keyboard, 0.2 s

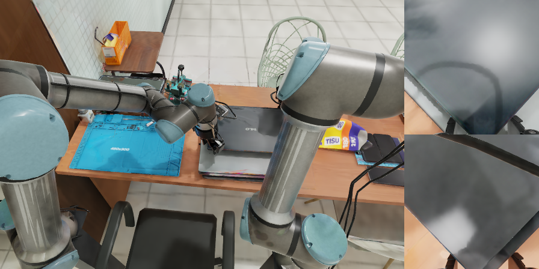R 361 804 762, -6 100 -6, -66 1 75, 55. L 31 801 568, 11 99 11, 67 0 -74, 55. Camera 887, 0 79 62, 100 0 0

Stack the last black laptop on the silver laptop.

R> a5 f1 s11 x19 L> a5 s11 x19
